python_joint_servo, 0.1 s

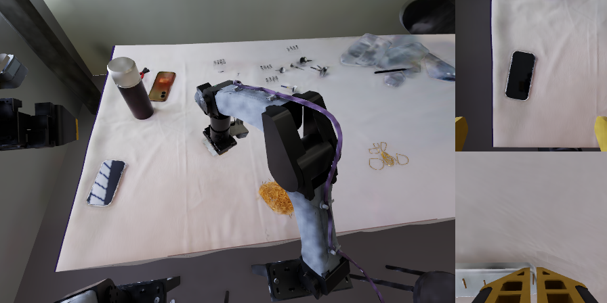R joints 25 132 103 -62 0 88, 393 -42 20, -2 -1 -100, -89 -46 2, 0. L joints 14 78 97 -83 6 12, 278 281 312, 44 0 -90, 1 -100 0, 93. Camera 57 3 584, 50 -11 -86, -12 -99 6
right.servo_j([0.445, 2.308, 1.793, -1.074, 0.002, 1.540])
right.gripper.move(0.000)
left.servo_j([0.241, 1.363, 1.693, -1.450, 0.105, 0.208])
left.gripper.move(0.093)

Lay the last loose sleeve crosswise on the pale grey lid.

right.servo_j([0.456, 2.309, 1.838, -1.107, -0.001, 1.559])
